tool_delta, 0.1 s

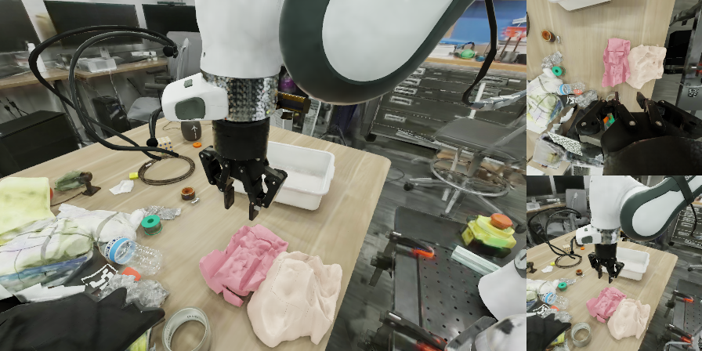R -31 273 289, -3 100 2, 87 4 -49, 46. Camera 545, 1 58 81, 100 -2 0

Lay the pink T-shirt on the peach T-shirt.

R496507491497499498501
